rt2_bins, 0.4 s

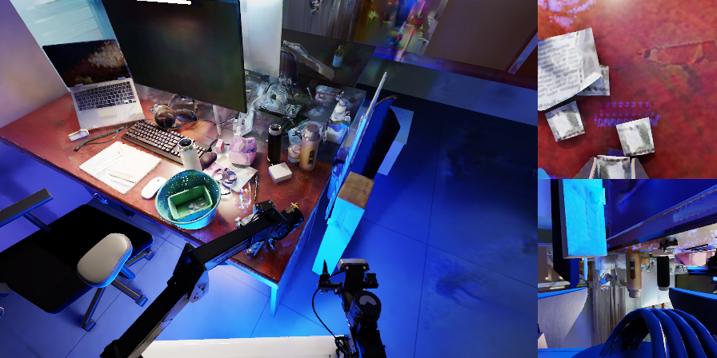R 238 -301 88, 96 1 -27, 0 100 4, 88. L 398 -79 14, 50 18 -85, 28 -96 -3, 19. Camera -58 -69 839, 65 -3 -76, -3 -100 1

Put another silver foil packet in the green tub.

0 128 128 128 128 128 128 0 143 177 190 125 139 125 219
